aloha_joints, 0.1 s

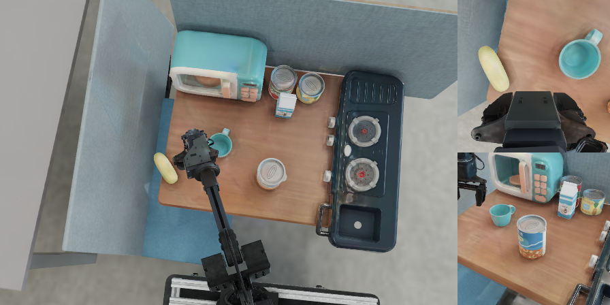R joints 23 16 6 6 67 4, 312 150 100, -6 7 -100, 29 -95 -9, 53. Camera 123 54 1099, 21 2 -98, 10 -100 0
[0.404, 0.275, 0.111, 0.104, 1.178, 0.064, 1.00]

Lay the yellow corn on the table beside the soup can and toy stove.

[0.491, 0.312, 0.085, 0.086, 1.157, 0.037, 1.00]
